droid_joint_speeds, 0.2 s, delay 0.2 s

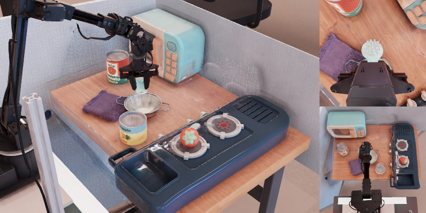R joints 2 18 12 8 53 -60, 350 28 67, 11 11 -99, 84 -54 3, 20. Camera -195 -722 648, 52 63 -58, 77 -63 0

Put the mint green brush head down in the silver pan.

[-0.14, -0.04, 0.03, -0.22, 0.19, -0.66, 0.74]
